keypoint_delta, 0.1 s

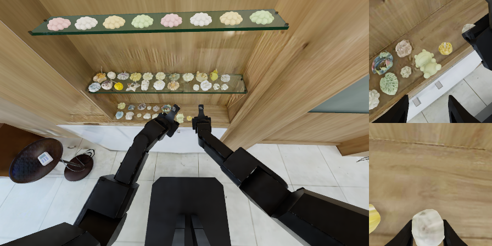R 96 620 371, 5 68 74, 100 -9 2, 30. L -57 512 295, 31 70 64, 78 20 -59, 41. Base. Camera 716, 0 87 49, 100 0 0

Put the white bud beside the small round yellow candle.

R499506502507500500495501500 L500500500504501497497499503 B500500500
